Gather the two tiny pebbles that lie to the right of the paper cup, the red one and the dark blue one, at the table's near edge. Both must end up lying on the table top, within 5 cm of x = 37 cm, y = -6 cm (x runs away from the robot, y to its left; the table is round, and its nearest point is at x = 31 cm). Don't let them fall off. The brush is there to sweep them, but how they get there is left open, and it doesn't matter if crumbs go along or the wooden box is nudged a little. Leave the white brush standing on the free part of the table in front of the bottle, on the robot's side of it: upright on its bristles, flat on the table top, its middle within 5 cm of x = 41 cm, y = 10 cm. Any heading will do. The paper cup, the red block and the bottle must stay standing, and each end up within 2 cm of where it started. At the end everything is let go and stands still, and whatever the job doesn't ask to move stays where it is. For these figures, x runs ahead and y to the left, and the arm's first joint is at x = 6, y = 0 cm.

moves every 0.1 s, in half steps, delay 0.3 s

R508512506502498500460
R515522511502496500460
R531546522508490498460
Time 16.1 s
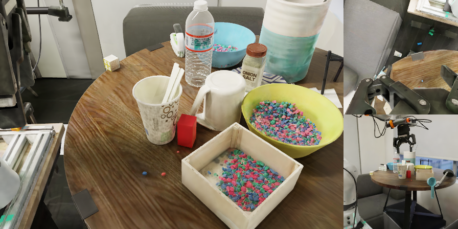C542 R459550306491598481468515594088e350494348

R548566533512484495460
R561586545516476495461
R567598548520472495470
R569604550522470495480
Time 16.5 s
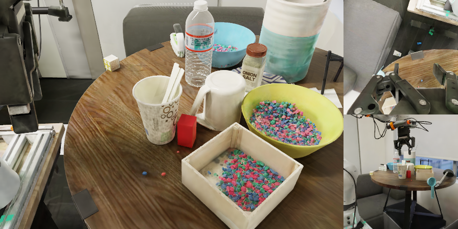C542 R461553307491598482467515593062e351494347

R571606550522470493489
R571604550522470493500
R571604552522470493500
R567594548518476495500
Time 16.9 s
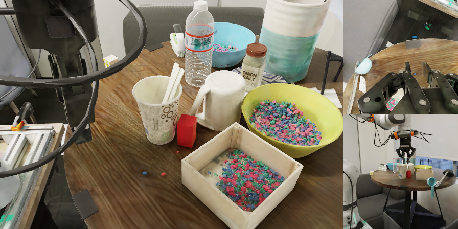C542 R470567314496599488456508589028e356493345

R563588545514482497500
R550568533508490498500
R539552526506494498500
R525528515504496498500
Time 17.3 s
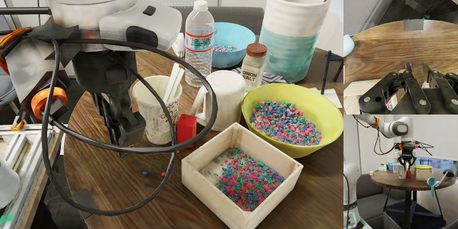C542 R480582322499600497445502583027e364491342

R515512509
R508500506
R506496504
R506496504
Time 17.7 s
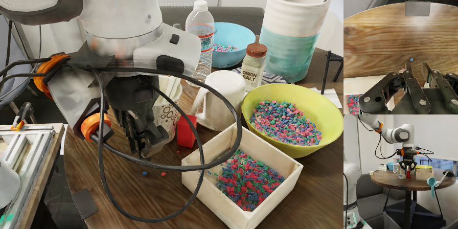C542 R485591325499600498442501582027e372489342

R506496504
R504496504
R502496504
R502496502
R500496502
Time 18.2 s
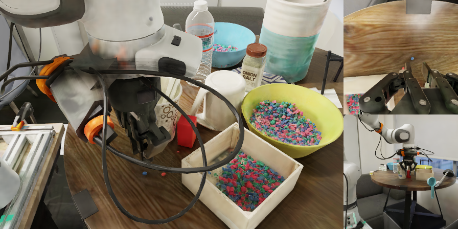C542 R486591325500600499442501582027e372489342

R500496500
hold
hold
hold
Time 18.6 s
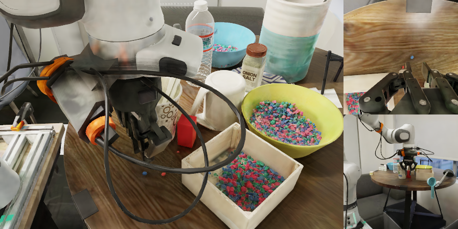C542 R486591326500600500442500581027e372489342

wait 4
R496514498
R496526496
R494544496
R496558496
R500562498
R502560498
R504548498
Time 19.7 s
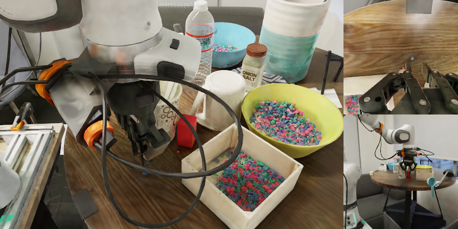C542 R486593325500600500442500581027e372489342

R506538498
R506528498
R506522498
R504518498
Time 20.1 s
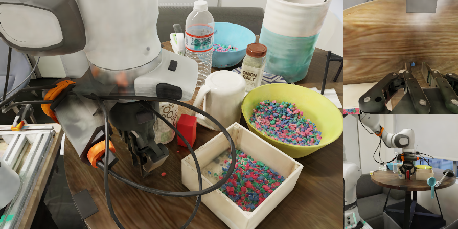C542 R485599325500600500442500581027e375489342

R504514498
R504514498
R504514500
R504514500
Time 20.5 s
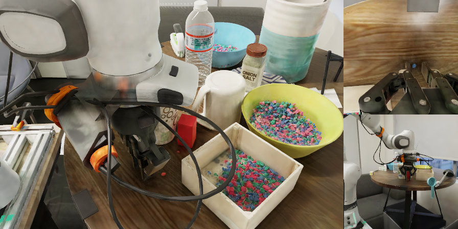C542 R485601325500600500442500581027e376489342

R502512500
R502508500500500500473
R502504500500500500473
R500500500500500500476
R500500498500500500486
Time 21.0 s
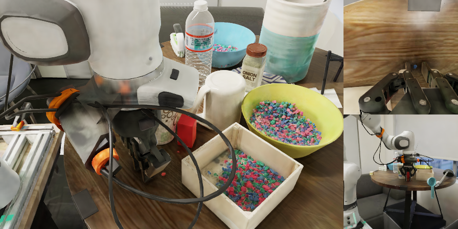C542 R486602325500600500442500581026e376489342

R500500498500500500495
R500500498500500500495
R500492498500500500495
R500482498
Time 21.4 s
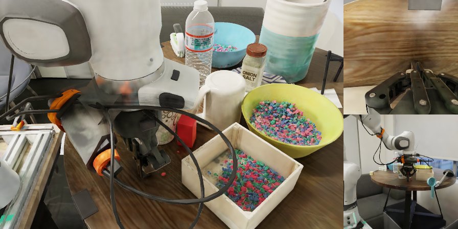C542 R486602325501600500442500581006e377489342

R498466498
R498450498
R496446498
R492446500
R490458503
R488468503
R488476505
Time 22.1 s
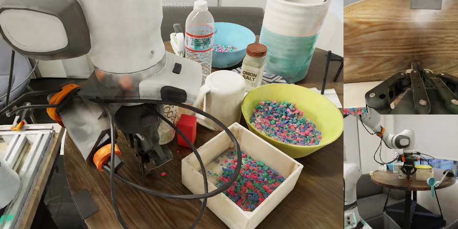C542 R487599325502600500442501581006e376489342

R488480505
R488482505
R488482505
R492482504
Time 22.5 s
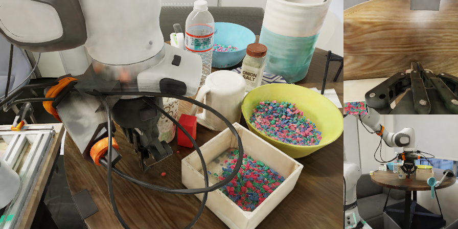C542 R487597324502600500442501581006e375489342

R494486502
R496492500
hold
R500502496
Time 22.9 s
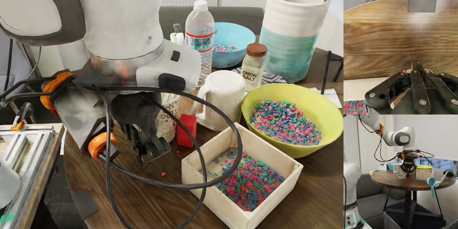C542 R486595325501600500441500581006e374489342

R500504496
R500504496
R500504496
R500504496
R500504498
R500504498
R500504500
R500504500
R486504505
R471504512
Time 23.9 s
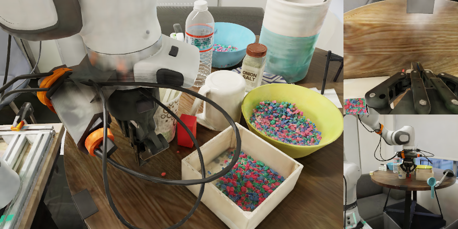C542 R486594325501600500441500581006e373489342

R439504525
R410498537500502500495
R382494549
R365490556
R369502553502502492495
